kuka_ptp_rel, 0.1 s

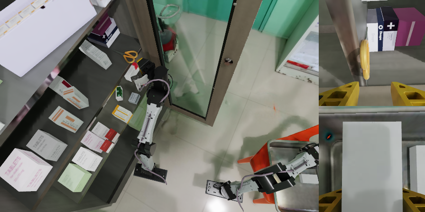R joints -52 114 91 -43 14 26, 258 -627 99, 6 -45 -89, -99 -15 1, 45. L joints -7 109 127 -21 -65 -91, 481 320 491, 53 85 -1, 3 -1 100, 33. Camera -14 -2 1273, 34 20 -92, 23 -97 -13

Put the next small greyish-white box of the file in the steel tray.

R: PTP_REL {A1 -0.02, A2 0.41, A3 -0.99, A4 1.70, A5 -0.25, A6 0.11}
R: GRIP(0.0)
L: PTP_REL {A1 0.52, A2 -0.11, A3 -1.93, A4 3.31, A5 1.08, A6 1.31}
L: GRIP(32.0)
